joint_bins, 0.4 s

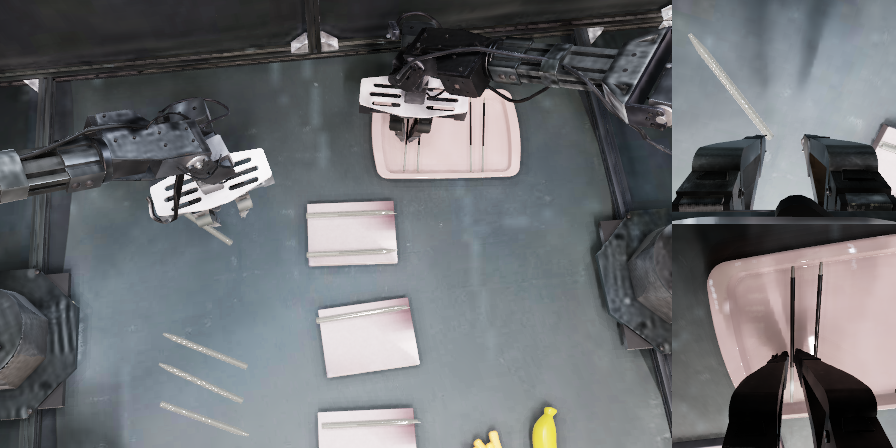R joints -37 24 8 0 57 63, 261 -126 15, 0 0 -100, -20 -98 0, 2. L joints 25 6 25 1 57 -83, 142 145 63, 1 -2 -100, 27 -96 2, 28. Camera -184 14 937, 32 -2 -95, -10 -100 -1

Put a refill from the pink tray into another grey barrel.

128 128 128 128 128 128 0 140 117 144 128 122 84 116
